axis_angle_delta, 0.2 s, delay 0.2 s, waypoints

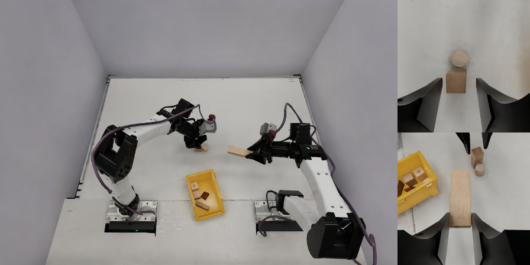R 187 -172 176, 25 90 -36, 95 -30 -8, 30. L 289 28 86, 3 -67 -75, -100 -5 1, 49. Camera -169 29 963, 50 0 -87, 0 -100 0

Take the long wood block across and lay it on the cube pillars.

right position: 0.0 7.0 1.0; rotation: 0.49 -0.37 0.79 5.9; gripper: 0.0
left position: -4.0 1.0 8.0; rotation: -0.80 0.05 -0.60 8.5; gripper: 5.0
